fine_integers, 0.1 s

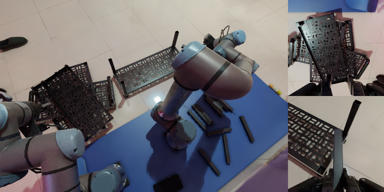R 400 -655 165, 51 13 -85, 42 -90 11, 21. L 377 290 421, 45 2 -89, 1 100 3, 36. Camera -2 24 1003, 34 -20 -92, -51 -86 0
39979,-65532,16510,-29288,-6989,-8594,2140,37745,29006,42144,259,26708,341,3619

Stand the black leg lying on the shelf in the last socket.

40224,-65880,16690,-28766,-11907,-9775,43,37745,29006,42147,259,26708,341,3645
